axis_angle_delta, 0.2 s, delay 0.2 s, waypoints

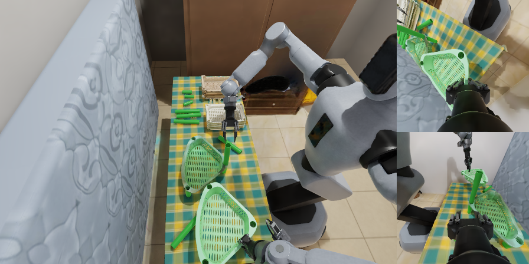R 367 -217 160, 10 80 -59, 99 -6 9, 51. L 435 291 169, 19 -30 -93, -52 78 -36, 14. Camera 617 415 1119, -7 -60 -80, -99 12 0

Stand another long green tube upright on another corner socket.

right position: -0.1 -4.6 -4.2; rotation: -0.56 -0.10 0.82 25.3; gripper: 5.2
left position: 0.0 0.0 0.0; rotation: -0.77 -0.11 0.63 0.6; gripper: 0.0
